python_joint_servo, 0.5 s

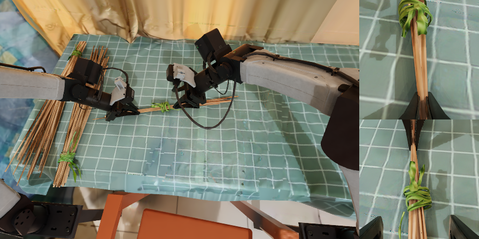R joints 40 140 115 -34 -41 -46, 370 51 69, -12 75 -65, 99 14 -1, 61. L joints -13 115 58 -13 47 58, 344 193 14, 6 -77 -64, -99 -14 7, 7. Camera 54 3 557, 44 6 -90, 7 -100 -3
right.servo_j([0.696, 2.446, 2.006, -0.590, -0.707, -0.811])
right.gripper.move(0.061)
left.servo_j([-0.232, 2.004, 1.015, -0.222, 0.826, 1.008])
left.gripper.move(0.007)

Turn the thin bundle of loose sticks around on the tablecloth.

right.servo_j([0.696, 2.446, 2.006, -0.590, -0.708, -0.811])
right.gripper.move(0.060)
left.servo_j([-0.228, 2.001, 1.029, -0.204, 0.792, 1.014])
left.gripper.move(0.000)
